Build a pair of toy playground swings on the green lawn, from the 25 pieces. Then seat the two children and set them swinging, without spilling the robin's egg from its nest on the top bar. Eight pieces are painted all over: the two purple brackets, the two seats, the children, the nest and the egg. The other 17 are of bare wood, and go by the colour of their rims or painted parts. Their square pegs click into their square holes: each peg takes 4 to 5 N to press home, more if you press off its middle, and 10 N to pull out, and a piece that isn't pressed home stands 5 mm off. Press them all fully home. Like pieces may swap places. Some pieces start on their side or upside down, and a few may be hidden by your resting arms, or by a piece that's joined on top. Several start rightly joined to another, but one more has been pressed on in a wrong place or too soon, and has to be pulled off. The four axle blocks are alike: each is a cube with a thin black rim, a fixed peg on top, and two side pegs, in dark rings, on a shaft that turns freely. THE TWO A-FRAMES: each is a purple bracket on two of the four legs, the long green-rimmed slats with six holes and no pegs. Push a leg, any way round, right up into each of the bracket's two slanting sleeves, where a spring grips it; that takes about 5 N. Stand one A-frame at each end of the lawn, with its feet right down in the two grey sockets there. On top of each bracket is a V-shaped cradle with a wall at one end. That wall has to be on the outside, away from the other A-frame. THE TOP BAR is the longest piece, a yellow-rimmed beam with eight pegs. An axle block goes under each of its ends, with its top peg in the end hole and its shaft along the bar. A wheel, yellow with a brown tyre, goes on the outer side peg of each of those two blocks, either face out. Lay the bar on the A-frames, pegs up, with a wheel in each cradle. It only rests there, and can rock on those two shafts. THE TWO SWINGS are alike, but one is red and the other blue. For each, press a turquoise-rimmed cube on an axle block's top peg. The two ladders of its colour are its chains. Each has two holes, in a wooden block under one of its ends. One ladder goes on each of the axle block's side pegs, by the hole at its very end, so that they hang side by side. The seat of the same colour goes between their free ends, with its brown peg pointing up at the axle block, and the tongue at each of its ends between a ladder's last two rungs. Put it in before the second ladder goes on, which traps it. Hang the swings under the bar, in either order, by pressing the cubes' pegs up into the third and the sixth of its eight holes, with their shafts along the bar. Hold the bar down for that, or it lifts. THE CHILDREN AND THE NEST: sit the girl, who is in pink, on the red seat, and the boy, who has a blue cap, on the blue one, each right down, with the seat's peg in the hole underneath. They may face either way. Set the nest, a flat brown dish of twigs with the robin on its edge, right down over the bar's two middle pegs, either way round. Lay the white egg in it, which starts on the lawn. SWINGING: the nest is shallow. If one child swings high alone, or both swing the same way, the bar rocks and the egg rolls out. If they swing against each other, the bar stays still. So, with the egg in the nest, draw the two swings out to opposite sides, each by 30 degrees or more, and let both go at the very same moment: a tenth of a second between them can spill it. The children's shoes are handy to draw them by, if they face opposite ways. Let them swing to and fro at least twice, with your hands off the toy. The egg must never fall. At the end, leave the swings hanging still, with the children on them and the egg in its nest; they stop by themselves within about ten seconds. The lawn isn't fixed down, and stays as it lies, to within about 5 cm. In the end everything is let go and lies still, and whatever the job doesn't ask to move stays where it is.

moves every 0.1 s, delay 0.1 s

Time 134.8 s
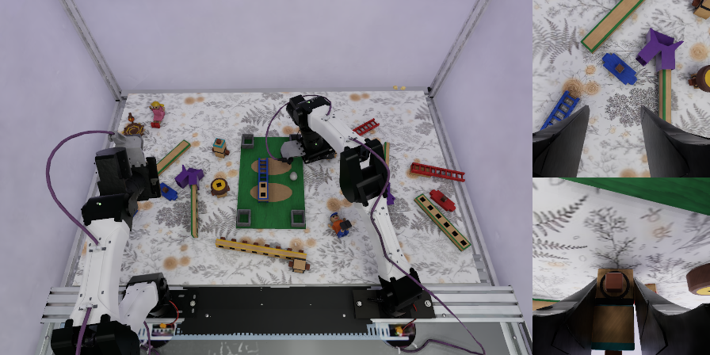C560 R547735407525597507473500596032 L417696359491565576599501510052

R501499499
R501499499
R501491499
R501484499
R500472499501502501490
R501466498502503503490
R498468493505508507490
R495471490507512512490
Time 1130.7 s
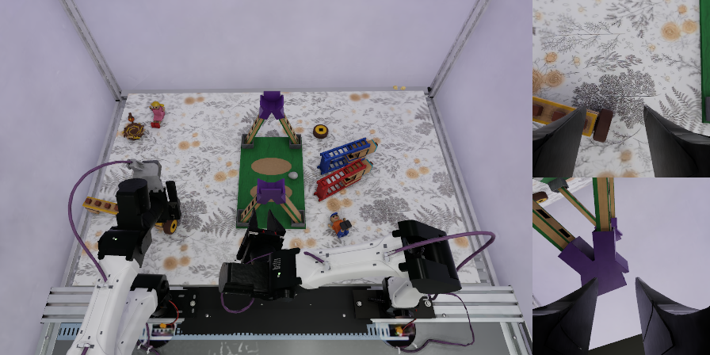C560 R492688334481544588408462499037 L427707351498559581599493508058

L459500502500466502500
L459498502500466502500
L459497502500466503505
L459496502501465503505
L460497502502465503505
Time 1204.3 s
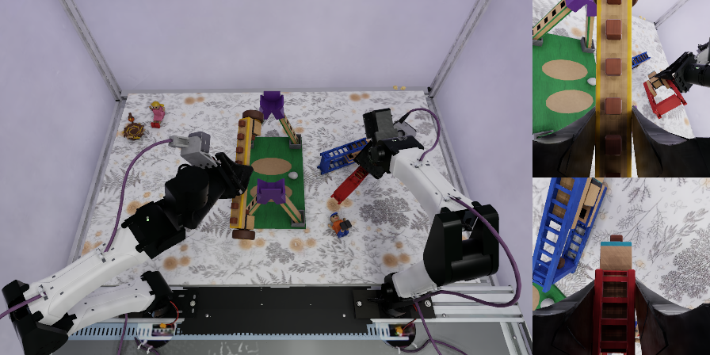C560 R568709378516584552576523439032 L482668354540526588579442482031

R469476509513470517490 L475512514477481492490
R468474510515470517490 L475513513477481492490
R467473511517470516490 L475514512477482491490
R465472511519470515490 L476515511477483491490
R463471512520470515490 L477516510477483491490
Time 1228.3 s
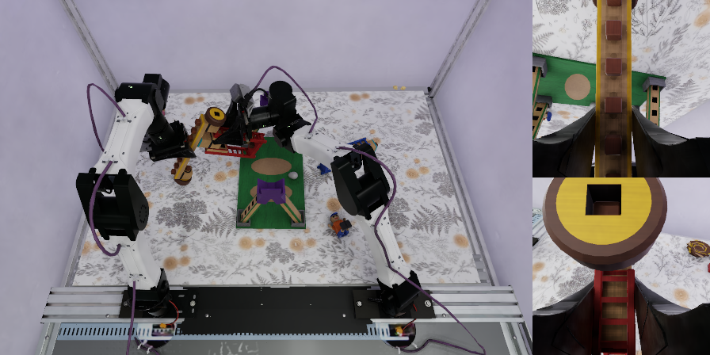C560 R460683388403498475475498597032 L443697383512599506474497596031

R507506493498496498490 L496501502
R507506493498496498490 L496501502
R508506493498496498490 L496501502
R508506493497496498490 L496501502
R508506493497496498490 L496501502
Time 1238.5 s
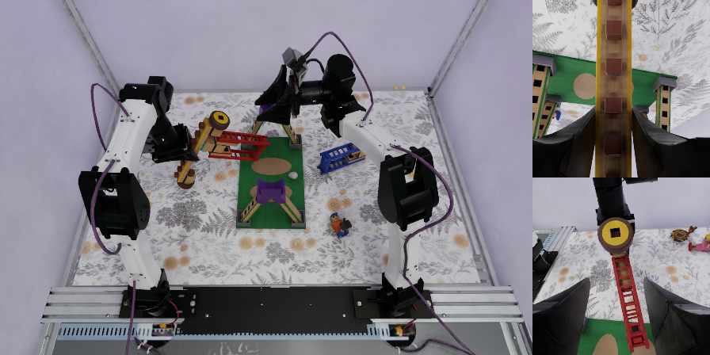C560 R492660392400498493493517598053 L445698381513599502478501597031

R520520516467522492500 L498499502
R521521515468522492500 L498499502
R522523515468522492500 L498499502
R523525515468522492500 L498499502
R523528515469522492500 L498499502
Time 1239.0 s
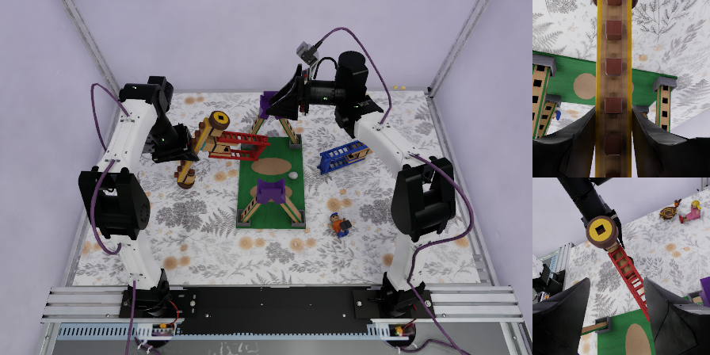C560 R499659394401505516517543589053 L445698381513599502478501597031

R524529514469522492500 L498499501
R524531513469523492500 L498499501
R525531512470523492500 L498499501
R525532511470523491500 L498499501
R526532510471523491500 L498499501
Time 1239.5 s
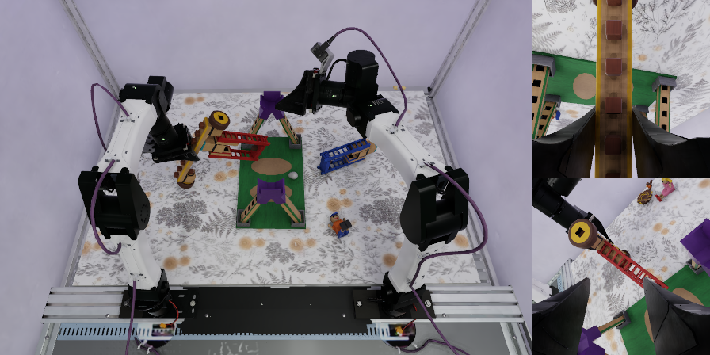C560 R507661396409518537540562568053 L445698381513599503478500597031

R526532510472523491500 L498499501
R527529510473524492500 L498499501
R527526510475524492500 L498499501
R528523509477525492500 L498499501
R528521509478525491505
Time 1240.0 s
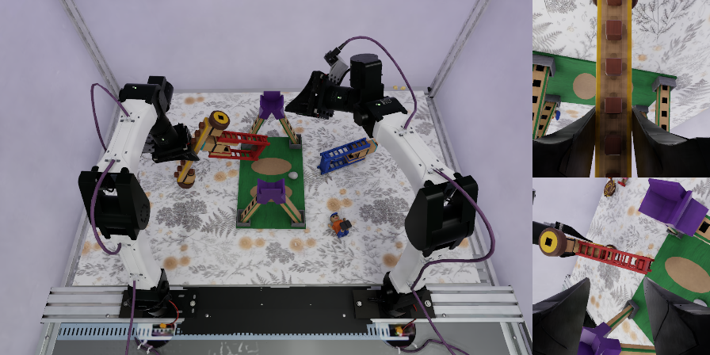C560 R515668398423538551560572536053 L445698381513599503478500597031

R529521509479525491505
R528521508480525490500
R527524506480525490500
R528525505480525490500
R528526505481525489500
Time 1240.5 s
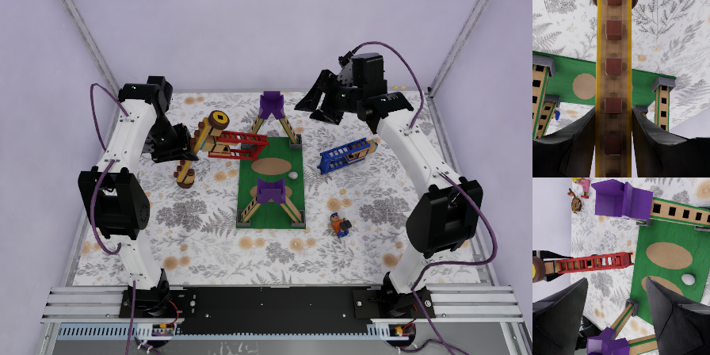C560 R523672399443556561572569504058 L445698381513599503477500597031

R528527505482525489500
R528529506482526488500
R530534506482526487500
R529537506482526486500
R528543506482526485500
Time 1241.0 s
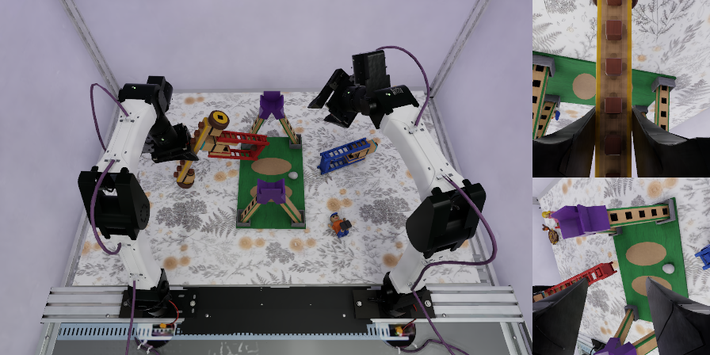C560 R534673400468568566575560474058 L445698381513599503477500597031

R527547505482526484500
R528548504483526483505
R529545503484527482505
R531544503486527481500
R532543503487526480500
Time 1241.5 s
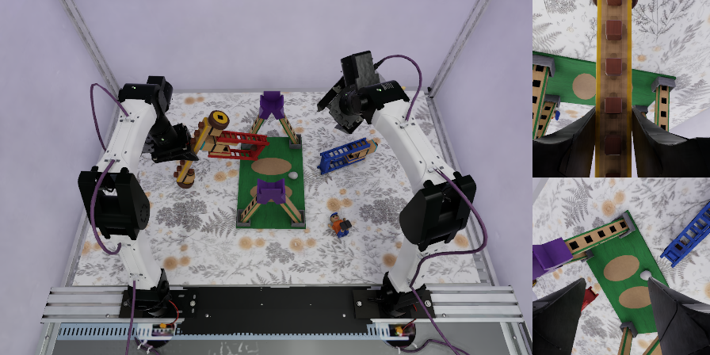C560 R541682401497579561571544446062 L444698381513599503477500597031

R533545502488526479500
R534544501489526477500
R534544501490525476500
R534543500491524475500
R535543499492523474500
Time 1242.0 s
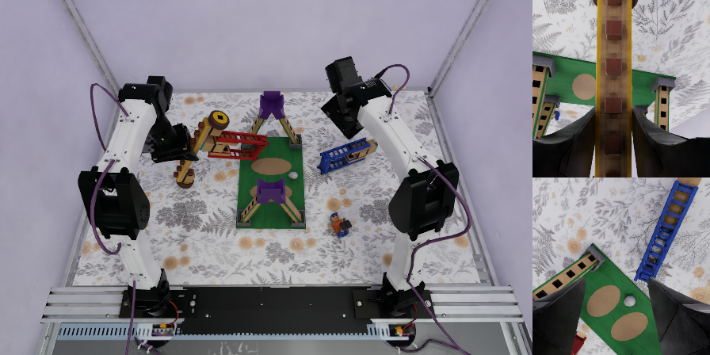C560 R550692403529580552560527425062 L444698381513599503477500597031

R536542498493523472500
R535540498495521471500
R534538498496519470500
R528530496496514475500
R526526496497512476500
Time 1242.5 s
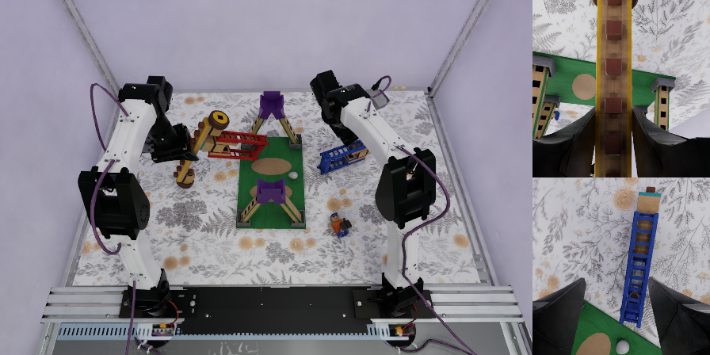C560 R559703404557571542547514413062 L444698381513599503477500597031

R524523495497510477500
R522524495496509477500
R519525494495508478500
R518524494494506481500
R517519494494505483500
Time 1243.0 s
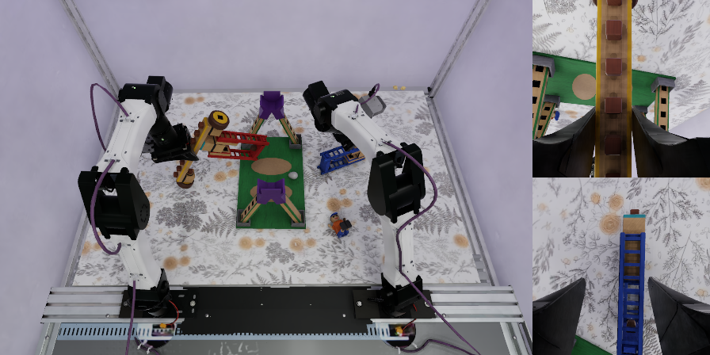C560 R563707404571560537539510409062 L444698381513599503477500597031

R517516495494503485500
R517517494494503486500
R517520494493503486500
R515521494492502487500
R514522493491502487500
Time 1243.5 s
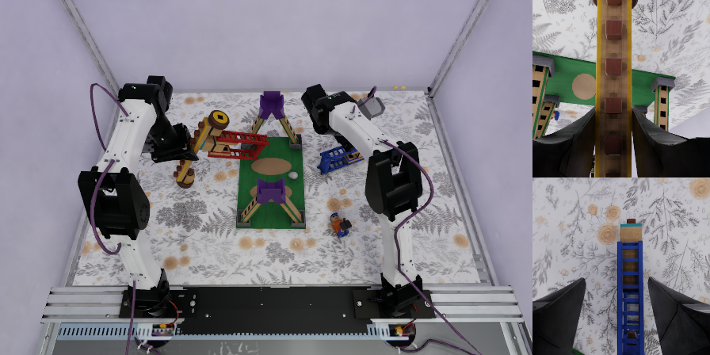C560 R565707405574556537537511408062 L444698382513599503477500597031

R512521493491501488500
R512520493491501489500
R511519492491501489500
R511519492491501489500
R511519492491501489500
R512519492491501489500
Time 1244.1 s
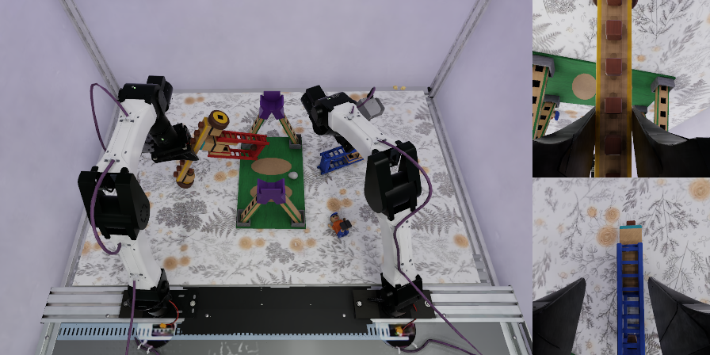C560 R565708405575555536537511408062 L444698382513599503477500597031

R512519492491501489500
R510518492491501491500
R509514492492500492500
R508513492493500492500
R508513493493500492500
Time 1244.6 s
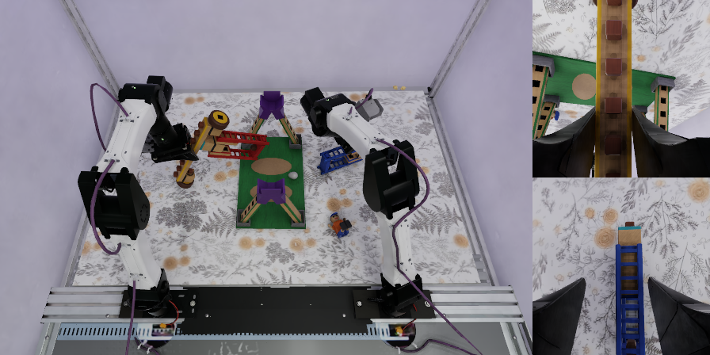C560 R566709405576554536537509407062 L444698382513599503477500597031

R508512492492500492500
R508511493493500493500
R508511493493500493500
R508511493493500493500
R507511493493500493500
R507511493493500493500
R507511493493500493500
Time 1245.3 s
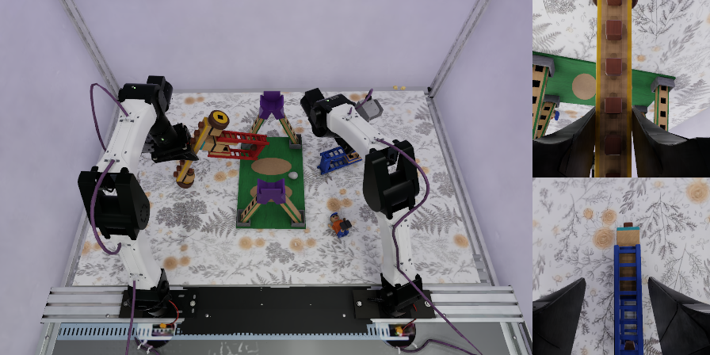C560 R566710405577553535537508407062 L444698382513599503477500597031

R506511494494500494500
R506510494494500494500
R506510494494500494500
R506510494494500494500
R506510494494500494500
R506511494494500495500
R506511494494500495500
R505511494494500495500
R505510494494500495500
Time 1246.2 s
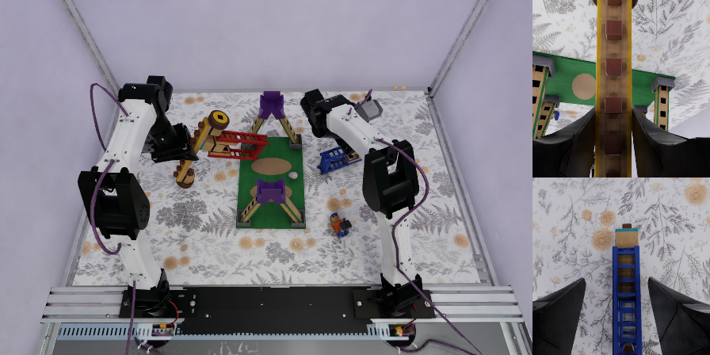C560 R567710405578552535537507407062 L444698382513599503477500597031

R505510494494500495500
R505510495494500495500
R505510495494500495500
R504510495494500495500
R505509495494500495500
R505509495494500495500
R505508495495500495500
R504508495495500495500
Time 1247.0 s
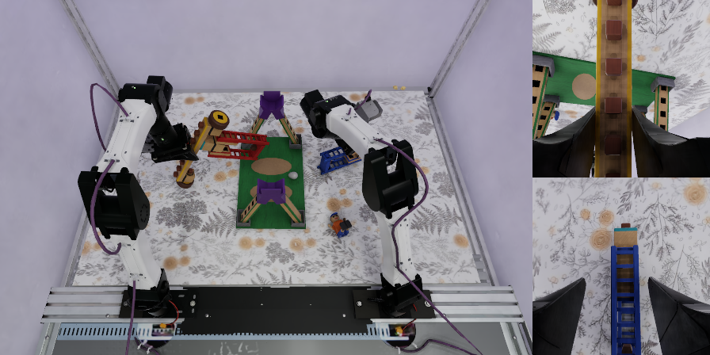C560 R567710404578552535537507407062 L444698382513599503477500597031

R504508495495500495500
R505508496495500495500
R505507496495500495500
R505508496495500495500
R505508496495500495500
R505508496495500495500
R505508495495500495500
R505507495495500495500
R504507496495500496500
R504505496496500496500
R503505497496500497500
R503504497497500497500
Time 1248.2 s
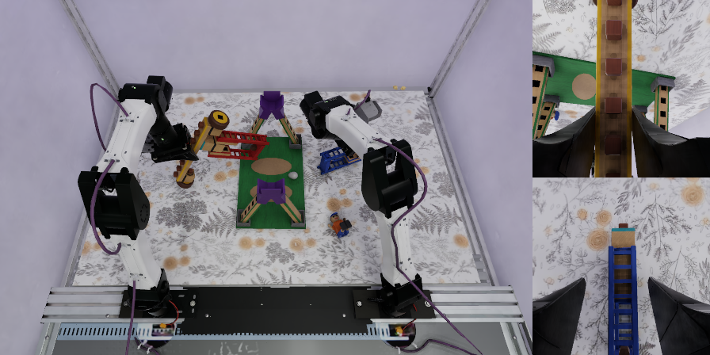C560 R567711404579552534537505407062 L444698382513599503477500597031

R503504497497500497500
R503504497497500497500
R503504497497500497500
R503504498497500497500
R502504498497500497500
R502503498
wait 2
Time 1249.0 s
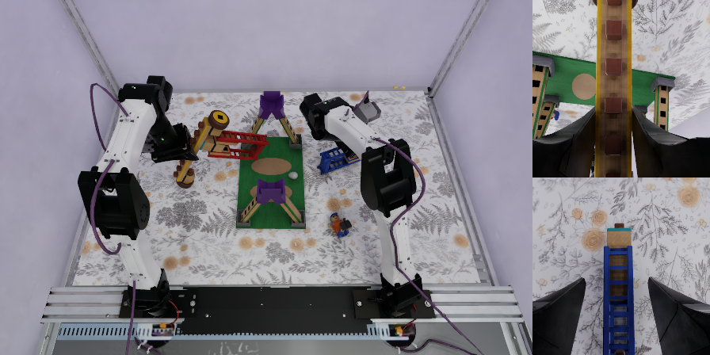C560 R568713403580551532537501407062 L444698382513599503477500597031

hold
R505505502
R510511503500501500500
R513517505
R515520506
R514518508
R510514508
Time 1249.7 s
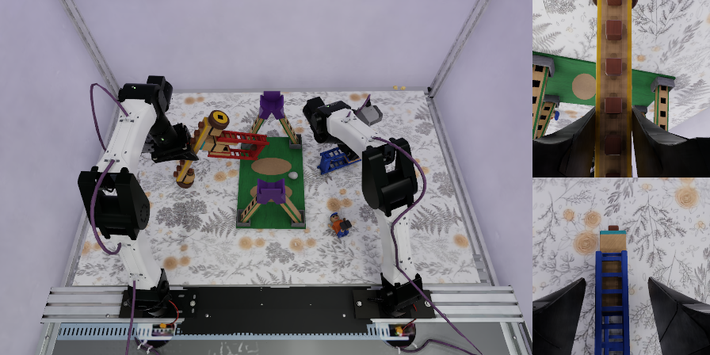C560 R572717403581550530536499407062 L444698382513599503477500597031

R506511508
R505510507
R506510506
R507512505
R507510504
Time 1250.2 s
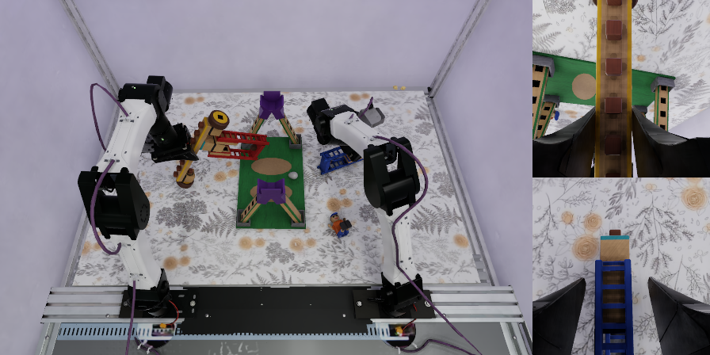C560 R574720405581550531536500407062 L444698382513599503477500597031

R506509505
R505509504
R504508504
R503507502
R503506502
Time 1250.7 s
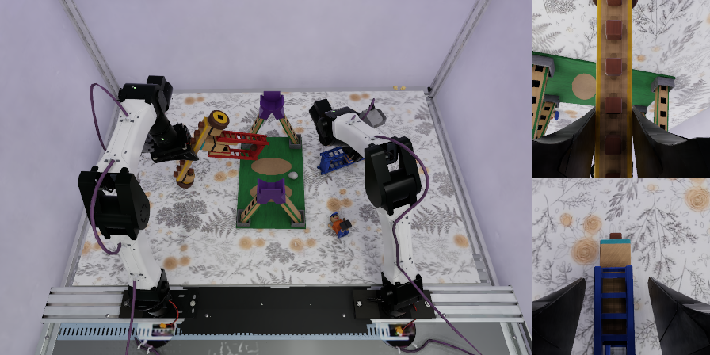C560 R575722405580550532536501407062 L444698382513599503477500597031

R503506501
R503505501
R503505501
R503505501
R503505501
R503505501
R503505501
R503505501
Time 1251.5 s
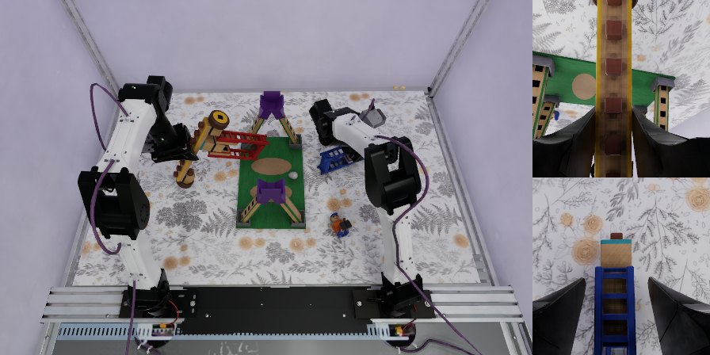C560 R575722406580550532536501407062 L444698382513599503477500597031

R502504501
R501503501
R499502501
R498502500
R499502500
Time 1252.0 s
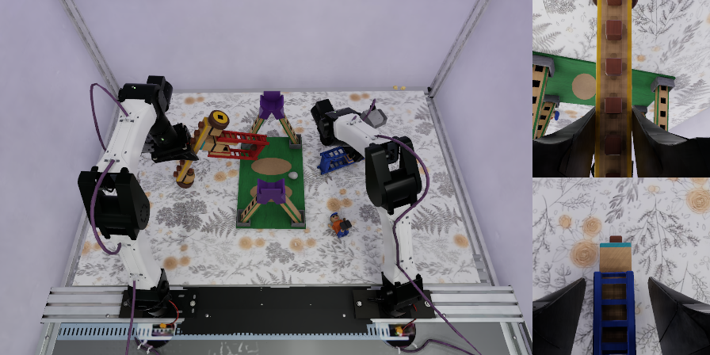C560 R576723406580550532536501407062 L444698382513599503477500597031

R499502500
R499502500
R499502500
R499502499
R499502499
R499501499
R499501500
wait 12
R497500500500500500460
R496500500500499500460
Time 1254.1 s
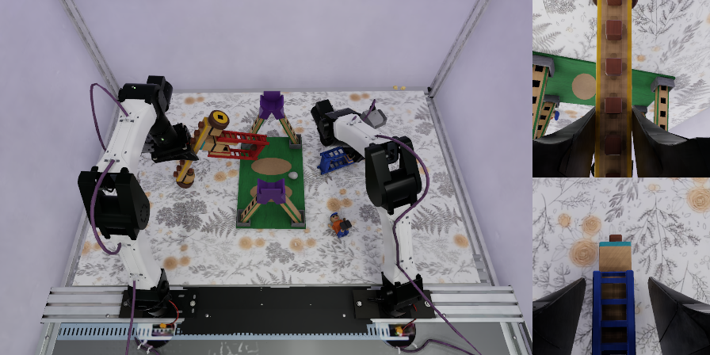C560 R576723406580551532536500407051 L444698382513599503477500597031

R496500500500500500460
R496500501501500500469
R496500501501500500469
R496499501501500500469
R496500501
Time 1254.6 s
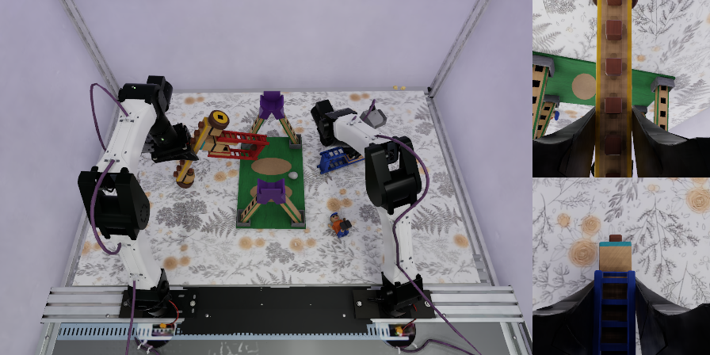C560 R576723406580550531537500407032 L444698382513599503477500597031

R497500501
R497500501
R497499501
R496500501
R497500501
R497500501
R497500501
R497500501
R496500501
R497500501
R498500500
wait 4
L504496504504502501490
L507492509508504502490
L511486516513507502490
L515479521518509503490
R499492501 L519475523520511502490
R499485501 L519473522521512502490
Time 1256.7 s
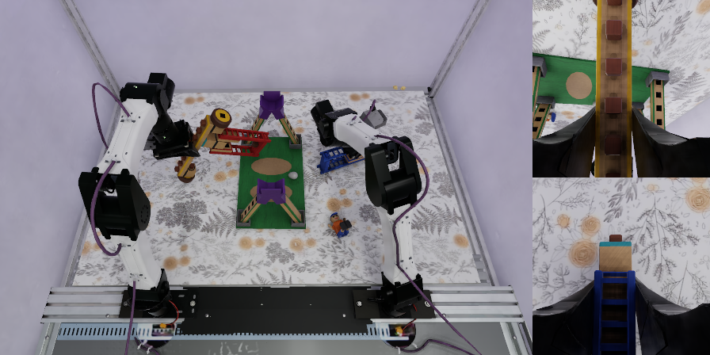C560 R576723406581550531536500407032 L447695385512599512481490598031

R499472500 L518473522520512502490
R500458499 L517474522520511502490
R503447496502497500490 L519473522520511502490
R508441491503495500490 L520472522521512502490
R508448490503496500490 L516476517517509501490
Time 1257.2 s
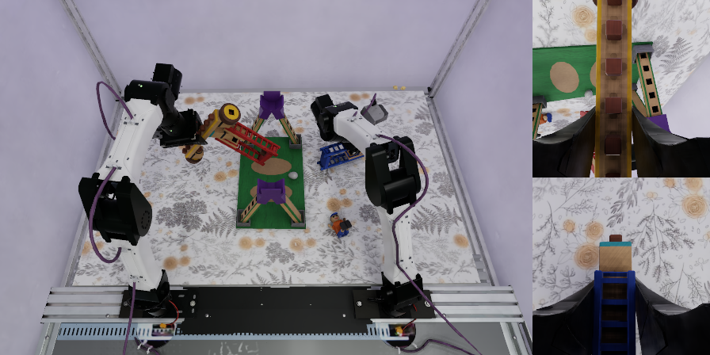C560 R576717406581550531536499407032 L453688391513595528492473596031

R508449489505493500490 L516475518517509501490
R507455489506490500490 L517473518518509500490
R508460487506487500490 L520470520520511500490
R506456491509485501490 L524467520521512499490
R505450495512484501490 L525465519522513499490
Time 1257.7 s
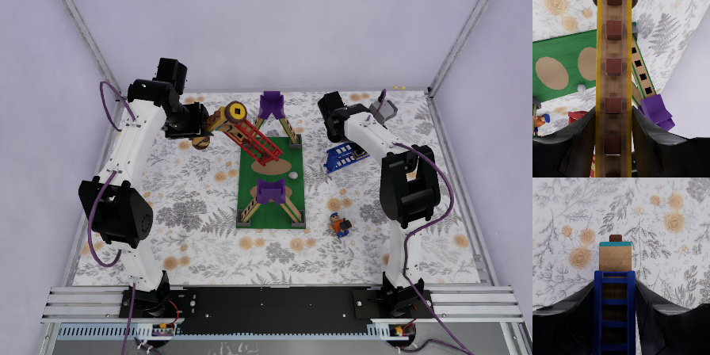C560 R578707399577550540546500411032 L458683394516591539501461592031

R505450496513484501490 L526463519522513498490
R506450494513482501490 L527463518522513497490
R507450493514481501490 L529461517522514497490
R506448490514479501490 L531460516523514496490
R505445489516477501490 L532458515523515495490
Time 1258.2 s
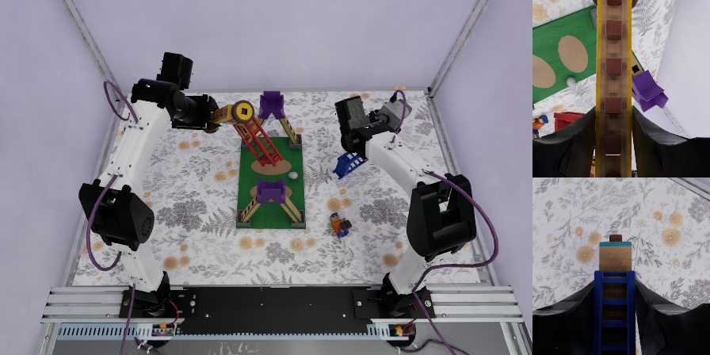C560 R580696392566548558562508422032 L464676398522584550511447584031

R502444488517475500490 L532457514524515495490
R501445486517474500490 L532457513524516495490
R499445486518473499490 L532456512524516495490
R497446485518472499490 L533456510525517495490
R494449484518471499490 L534455508525517494490
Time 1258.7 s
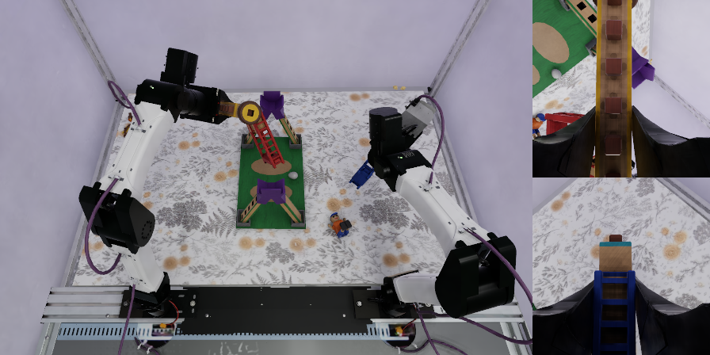C560 R582682384547541578579518442032 L472669400532575558521434572031

R492451484518471499490 L535453506526518494490
R489454485518472498490 L537452504528520494490
R487457485518472498490 L539452502529521494490
R485460486517473498490 L539453499529523494490
R484460486517474497490 L539456496529523494490
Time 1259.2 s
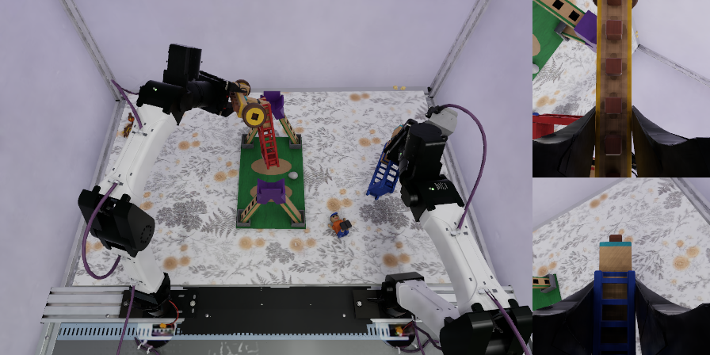C560 R582673375524532592591526467032 L482658400547559565530420551031

R483460486518474497490 L538459493529524494490
R482462485518475497490 L537461491530523494490
R482464484517475497490 L535461489531523495490
R481464484518476496490 L534460487532523495490
R480464484518476496490 L532459484532523495490
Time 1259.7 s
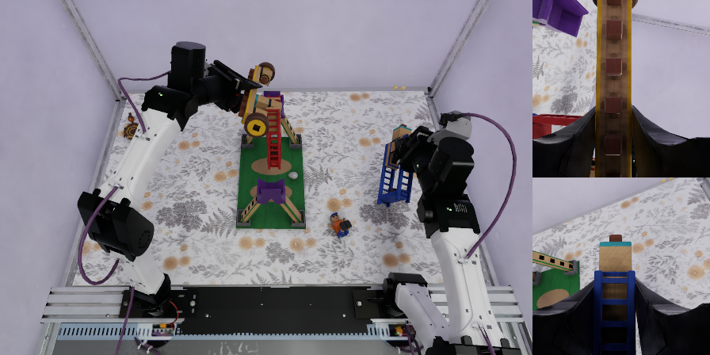C560 R580666370503523597594532490032 L492651397564543564536410524031

R479466483518476495490 L530459482533523494490
R478465483518476495490 L528461479533523494490
R477465482519475494490 L527462477533522494490
R476465481520475494490 L526463475534522495490
R476465480520475494490 L524464474534522495490
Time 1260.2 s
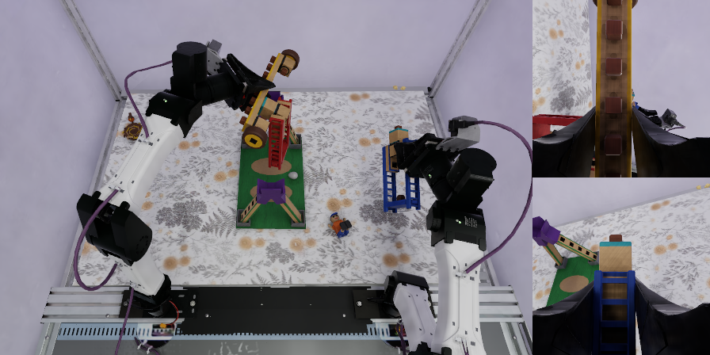C560 R576662365482515597593535511032 L500644392579525555535406493031

R474465479521474493490 L522465472535521495490
R472466478521474493490 L520467471534520495490
R470467476522472493490 L518470470535520495490
R468468474521472494490 L517471468535520495490
R468469474521472494490 L515473468535519495490
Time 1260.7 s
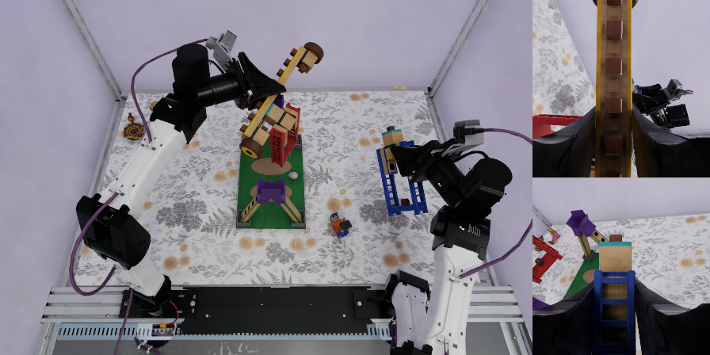C560 R570656360459502591586534538032 L505638383591509541527412460031

R468470473521473494490 L514475467535518495490
R469474474520475494490 L512477466535517494490
R470476474519477493490 L511479466535517494490
R472477475518480493490 L509481466536516494490
R475480477517482493490 L508482467536516494490
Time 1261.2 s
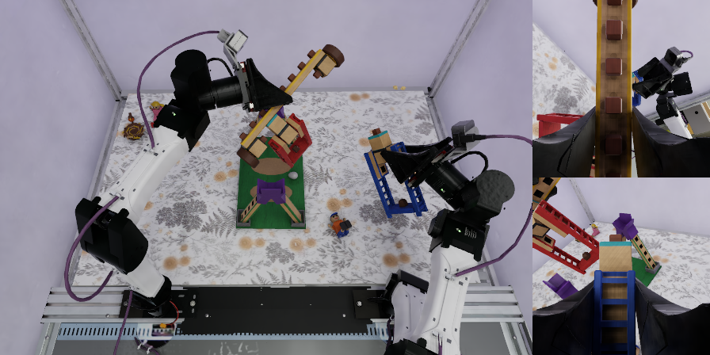C560 R561650353437489577573527563032 L509634374597497522513427433031

R477484480516483494490 L506485467536515494490
R477487482515483495490 L505487466535515494490
R477487482514484495490 L504490466535514494490
R477487481515485495490 L503492467534514493490
R477486480516486495490 L502494468534513493490
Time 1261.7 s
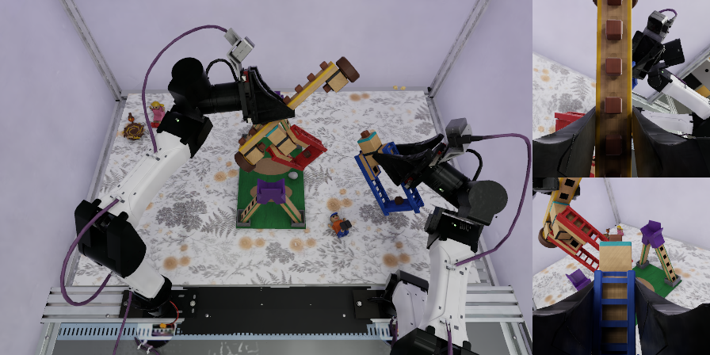C560 R555647351424483563560522577032 L510632363599490500495452413031

R476488480516486495490 L501496469534512493490
R475488481515485496490 L501498469534512493490
R473488481516484496490 L500499469534512493490
R469487481517482497490 L500500473530510493490
R466484481518480498490 L500502478526508493490
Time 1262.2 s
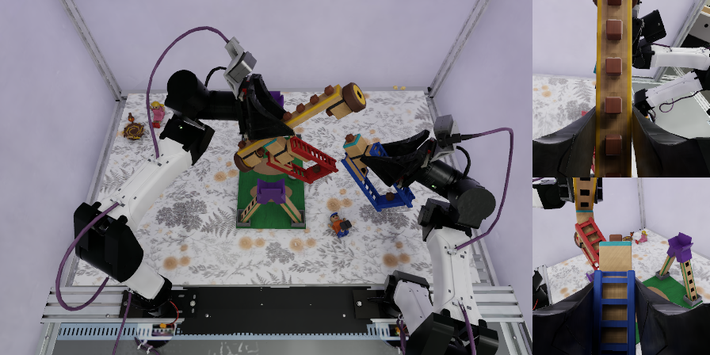C560 R545644348413478545542514589032 L509632352597489480478482404031

R468481483518483498490 L501501487519504494490
R472477484518488498490 L503501493513501494490
R479475486517494498490 L504500498508499495490
R484473487516499499490 L504500499505498496490
R489475494513502500490 L504500500504498496490
